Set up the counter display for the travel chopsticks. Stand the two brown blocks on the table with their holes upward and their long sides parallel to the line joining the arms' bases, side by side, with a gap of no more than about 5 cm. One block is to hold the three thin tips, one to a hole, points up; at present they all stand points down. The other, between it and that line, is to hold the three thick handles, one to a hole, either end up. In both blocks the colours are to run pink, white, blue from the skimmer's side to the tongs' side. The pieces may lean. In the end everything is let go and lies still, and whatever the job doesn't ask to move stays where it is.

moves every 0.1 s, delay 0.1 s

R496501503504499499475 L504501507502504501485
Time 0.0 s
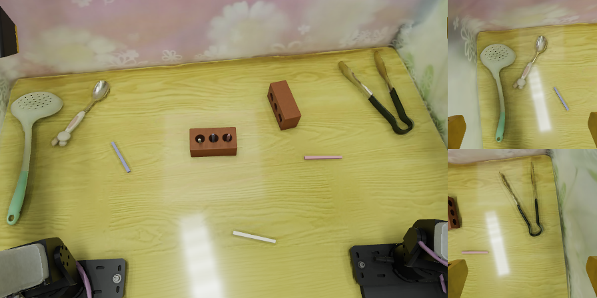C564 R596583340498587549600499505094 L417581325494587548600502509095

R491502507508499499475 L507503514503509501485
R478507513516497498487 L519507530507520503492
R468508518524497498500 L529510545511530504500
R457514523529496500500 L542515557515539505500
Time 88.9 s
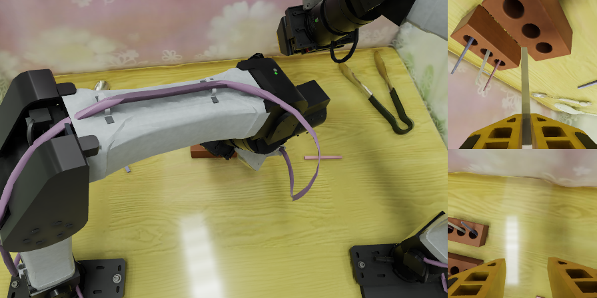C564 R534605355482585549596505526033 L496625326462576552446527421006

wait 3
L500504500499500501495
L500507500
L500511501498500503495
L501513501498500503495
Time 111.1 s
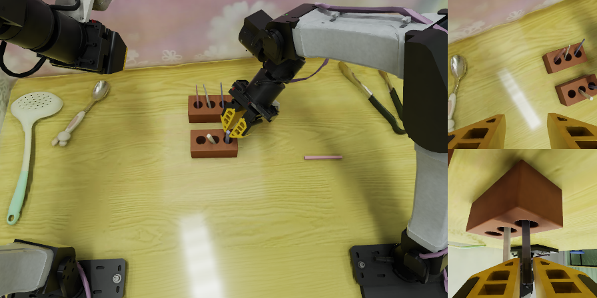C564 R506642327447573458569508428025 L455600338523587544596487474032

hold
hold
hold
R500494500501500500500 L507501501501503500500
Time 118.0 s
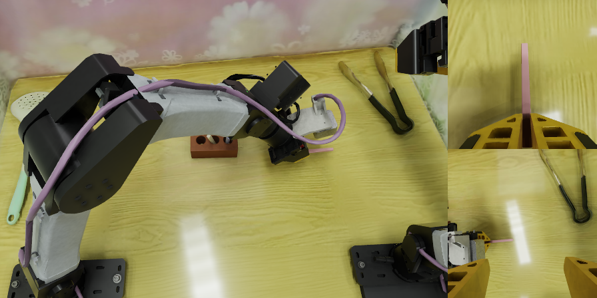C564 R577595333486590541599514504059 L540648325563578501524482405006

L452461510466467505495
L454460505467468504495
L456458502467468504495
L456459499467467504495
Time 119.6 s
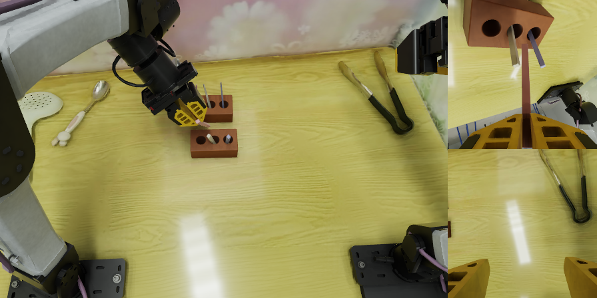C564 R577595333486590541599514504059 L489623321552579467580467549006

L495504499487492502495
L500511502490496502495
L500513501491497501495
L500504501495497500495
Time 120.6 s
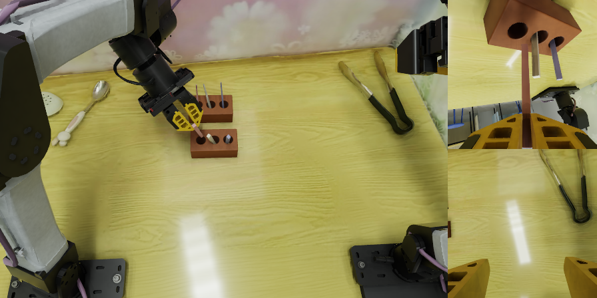C564 R577595333486590541599514504059 L489627322551576460579477557006

L499494499
L499496498
L500497499
L500497499
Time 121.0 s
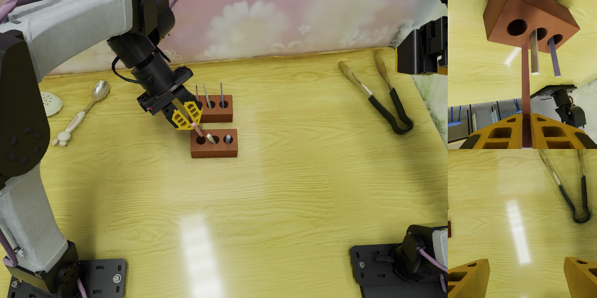C564 R577595333486590541599514504059 L489626322552575460578478559006

L500497500
L500498500
L500498500
L500498500
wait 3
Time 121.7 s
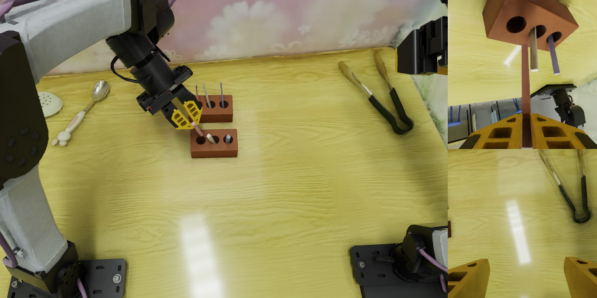C564 R577595333486590541599514504059 L489626322552575460578477559006

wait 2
L499504501499499501495
L498506501498499501495
L498511502497499501495
L499514502495500502495
L499515502495500502495
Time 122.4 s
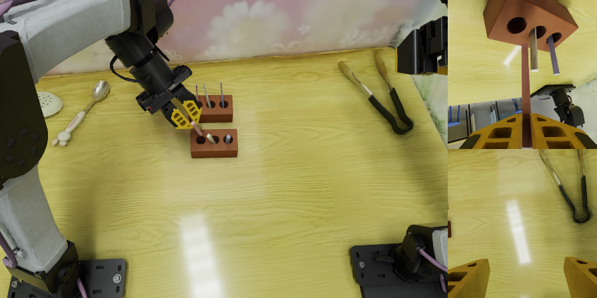C564 R577595333486590541599514504059 L488626322553575460577477559006

L500514501495500502495
L500512501496500501495
L500509501
L500509501
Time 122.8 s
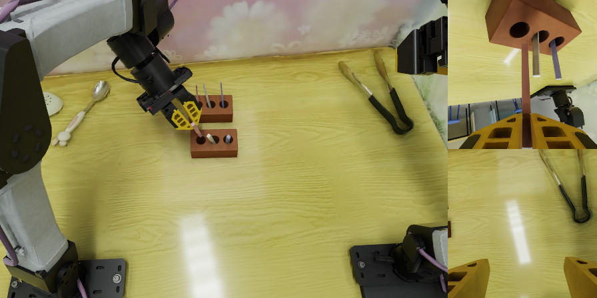C564 R577595333486590541599514504059 L488627322552575459577479560006

L500509501
L500509501
L500508501
L500505501
hold
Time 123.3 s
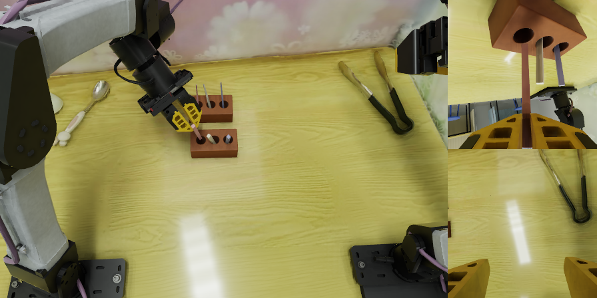C564 R577595333486590541599514504059 L488630322551574457577482561006

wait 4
L500503501
L500506501499500501495
L500506501
L500507502498500501495
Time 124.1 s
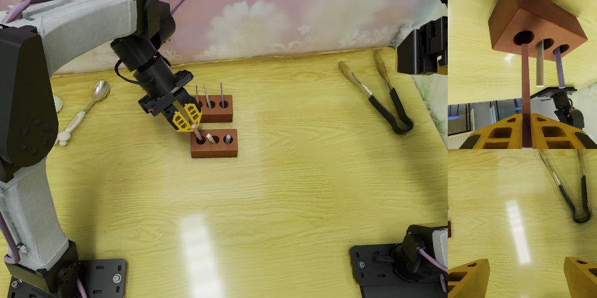C564 R577595333486590541599514504059 L488630322551574456577482561006

L501508503
L501508503498500501495
L500509502
L501508502498500501495
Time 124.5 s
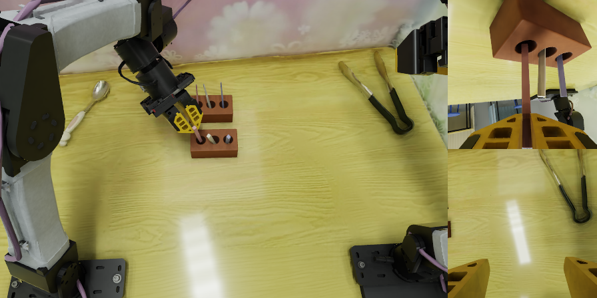C564 R577595333486590541599514504059 L489633323551573455577485561006

L501508502
L501508503498500501495
L501509502
L501508502498500501495
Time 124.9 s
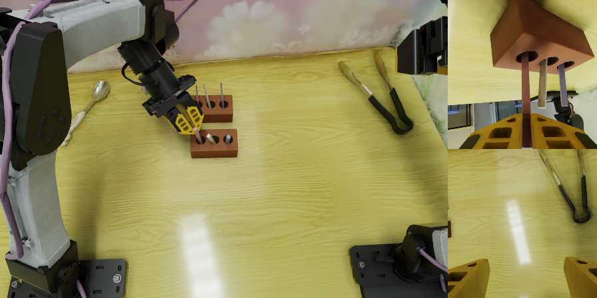C564 R577595333486590541599514504059 L489635324550573453578486562006

L501508502
L501509502498500501495
L501509502
L501509502498500501495
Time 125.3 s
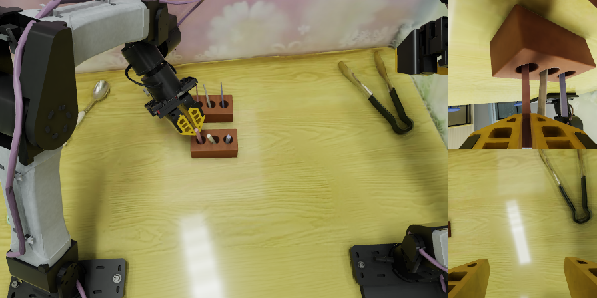C564 R577595333486590541599514504059 L489638324550572451578488562006

L501508502
L500505501
L500503500
hold
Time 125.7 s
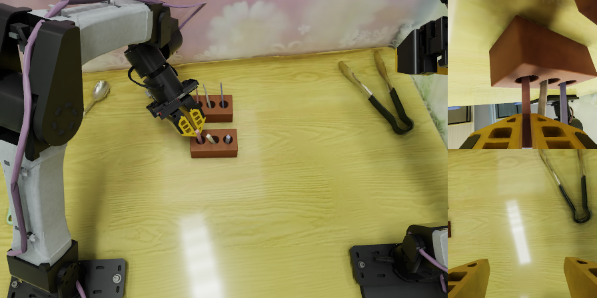C564 R577595333486590541599514504059 L489639325549572450578489562006

hold
L500501500499501501521
L500501500499501501521
L500501499499500501516
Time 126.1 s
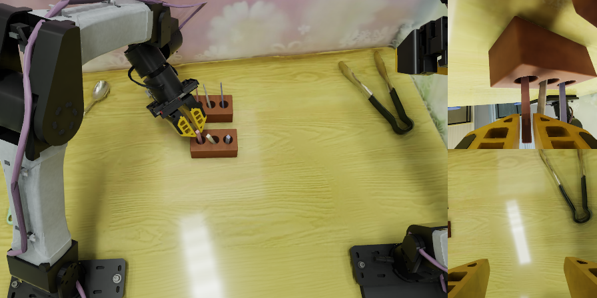C564 R577595333486590541599514504059 L490640326549572451578489562025

L499501497
L499501496
L499501497
L499496497500501500500
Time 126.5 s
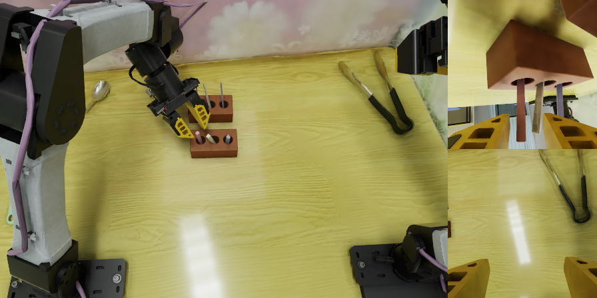C564 R577595333486590541599514504059 L490640326549572451578489562026

L499492497502500500500
L497480498507501499500
L495469500512502497500
L484455505523505497500
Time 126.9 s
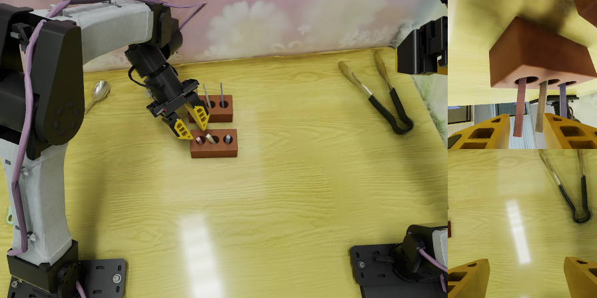C564 R577595333486590541599514504059 L489638325550572452578488562026

L472449509531508499500
L454450511538512503540
L443454513543515507540
L435458509543516513526
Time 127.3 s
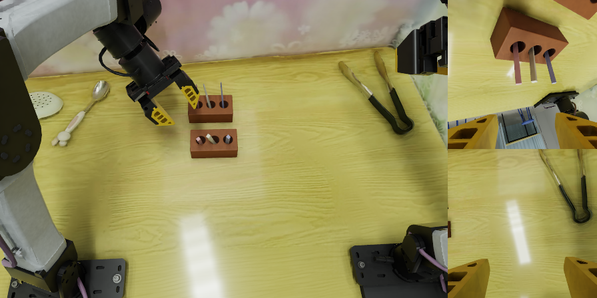C564 R577595333486590541599514504059 L479622328549584474581468548064

L432459507544516516506
L432459503542515520500
L431458501541514523500
L433459497539513526500
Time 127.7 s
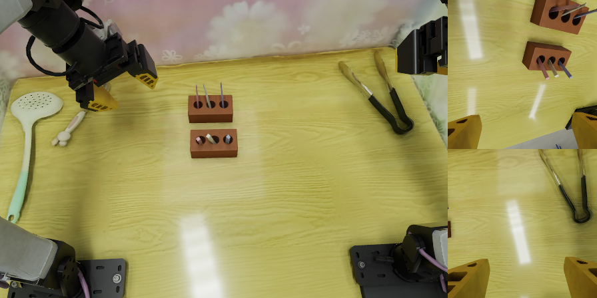C564 R577595333486590541599514504059 L456607326532594509592467522070

L433459493537512528500
L444466493531509526500
L454470496526506522500
L472480501518504515500
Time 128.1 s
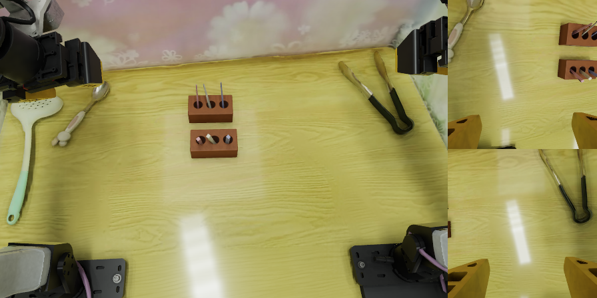C564 R577595333486590541599514504059 L442598321516594531598481509070

L483487506512501509500
L491492510509501506500
L493493510508500504500
L494493510508500503500
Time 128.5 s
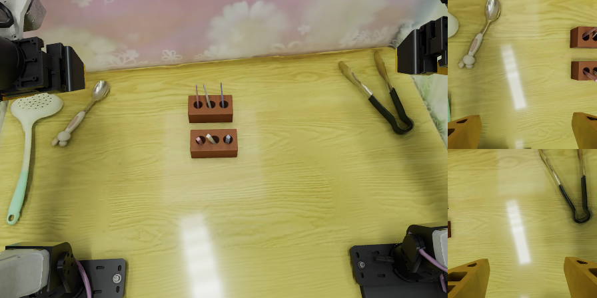C564 R577595333486590541599514504059 L439596320512593534599485506070

L494493510508499503500
L495492511508499503500
L496492510508500503500
L497493508506500502500
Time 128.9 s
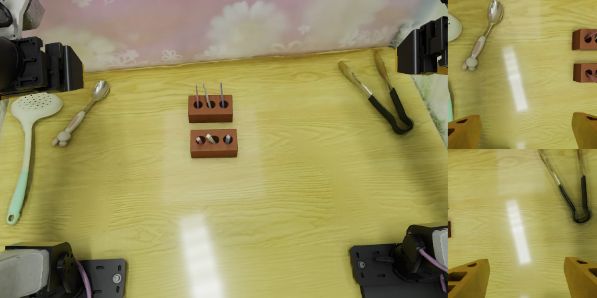C564 R577595333486590541599514504059 L438596321510592538599487506070

L498495505504500501500
L499498503
hold
hold
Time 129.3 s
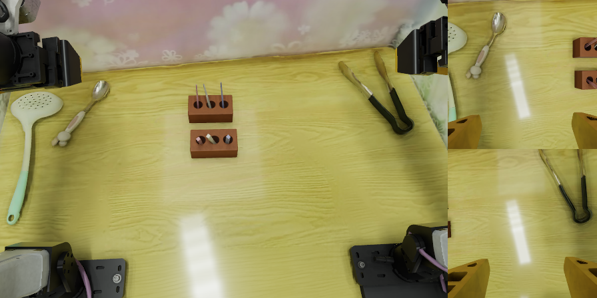C564 R577595333486590541599514504059 L437595323509591541599487506070

hold
hold
hold
hold
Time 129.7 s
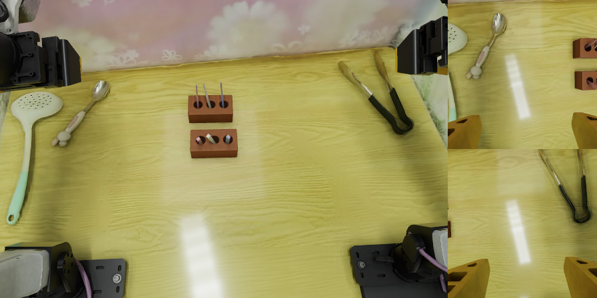C564 R577595333486590541599514504059 L437595323509591541599487506070

hold
hold
hold
hold
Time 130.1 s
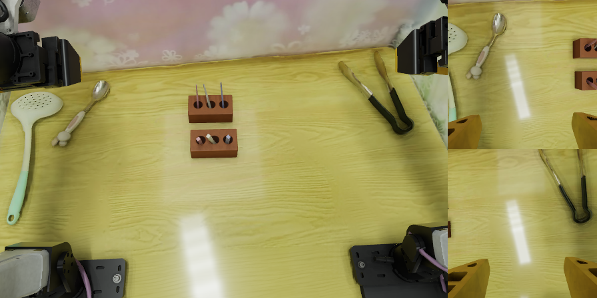C564 R577595333486590541599514504059 L437595323509591541599487506070

hold
hold
hold
hold
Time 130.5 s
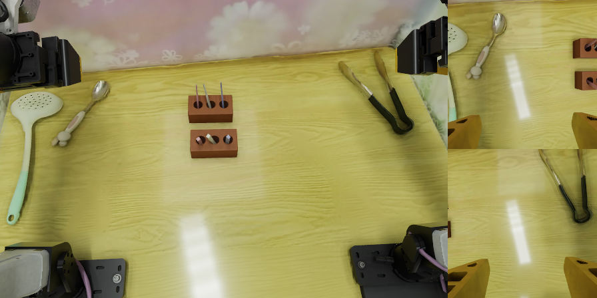C564 R577595333486590541599514504059 L437595323509591541599487506070

done
